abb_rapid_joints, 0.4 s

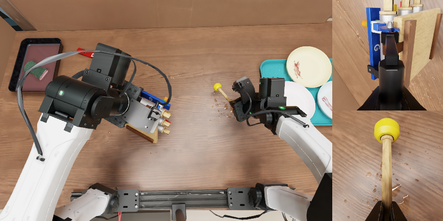R joints 0 83 41 -19 -18 -20, 327 -197 89, 47 31 -83, 45 -89 -8, 9. L joints -22 78 89 -79 3 97, 260 136 283, 32 -18 -93, -80 47 -37, 17. Camera 63 38 795, 33 2 -95, -2 -100 -3
T_ROB_R: MoveAbsJ [0.5,82.6,41.1,-18.8,-18.4,-20.3], vmax, fine, tool0;
T_ROB_R: g_MoveTo 9.1;
T_ROB_L: MoveAbsJ [-22.0,78.3,89.1,-79.4,2.6,97.5], vmax, fine, tool0;
T_ROB_L: g_MoveTo 16.7;

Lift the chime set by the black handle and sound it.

T_ROB_R: MoveAbsJ [1.3,90.8,49.1,-18.3,-34.7,-38.3], vmax, fine, tool0;
T_ROB_R: g_MoveTo 0.0;
T_ROB_L: g_MoveTo 0.0;
